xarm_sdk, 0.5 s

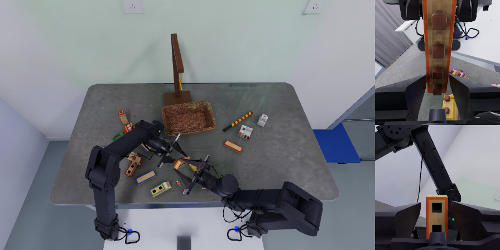R 192 7 260, 44 86 28, 66 -52 54, 46. L 256 -5 167, -43 -85 -30, -67 52 -52, 31. Camera -92 -8 955, 56 -2 -83, -3 -100 1
right.set_servo_cartesian([192.1, 7.4, 260.0, 62.8, -52.5, 175.1])
right.set_gripper_position(441)
left.set_servo_cartesian([256.0, -5.4, 167.4, -119.4, -53.0, 177.2])
left.set_gripper_position(301)

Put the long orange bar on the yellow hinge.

right.set_servo_cartesian([194.9, -36.2, 274.7, 57.0, -49.3, 175.5])
right.set_gripper_position(444)
left.set_servo_cartesian([256.3, -10.3, 162.9, -123.2, -51.6, 179.2])
left.set_gripper_position(2)
